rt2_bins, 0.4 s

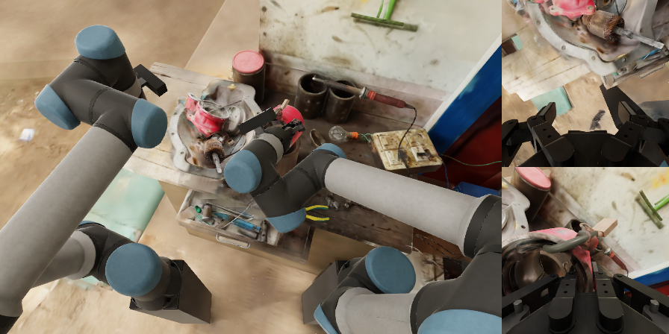R 356 -81 307, 77 -43 -46, -3 -75 66, 14. L 331 306 308, 3 0 -100, -68 -74 -2, 85. Camera -153 21 964, 50 1 -87, 1 -100 0

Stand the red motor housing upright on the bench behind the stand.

0 160 130 152 132 173 162 254 128 128 128 128 128 128 0
